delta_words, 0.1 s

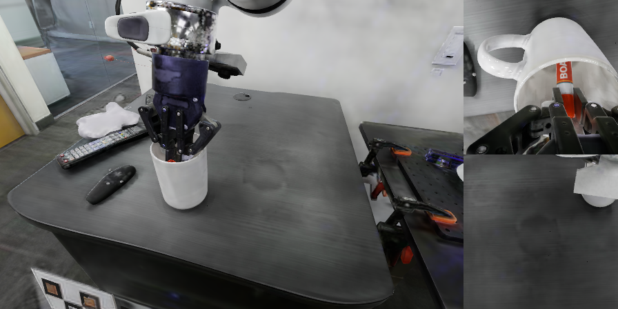R -84 244 279, -11 97 -23, 91 0 -42, 17. Camera 342, 2 62 78, 100 -3 0

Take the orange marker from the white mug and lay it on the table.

R up 16 away 1 tipaway 0 close 17
